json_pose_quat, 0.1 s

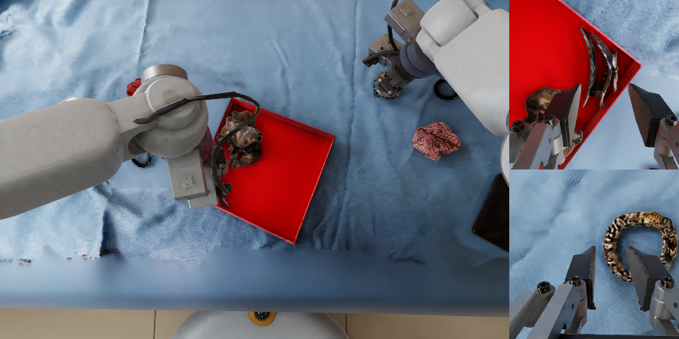R 632 -261 20, 8 7 -99, 62 -78 0, 28. L 418 101 106, -10 -2 -99, -20 98 0, 44. Camera 293 -7 856, 19 2 -98, 1 -100 -2
{"right": {"position": [0.632, -0.261, 0.020], "rotation": [0.018, -0.943, -0.330, -0.050], "gripper": 0.028}, "left": {"position": [0.418, 0.101, 0.106], "rotation": [0.052, 0.102, -0.993, 0.005], "gripper": 0.044}}

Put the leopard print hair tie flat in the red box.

{"right": {"position": [0.632, -0.260, 0.017], "rotation": [0.017, -0.942, -0.331, -0.049], "gripper": 0.000}, "left": {"gripper": 0.045}}
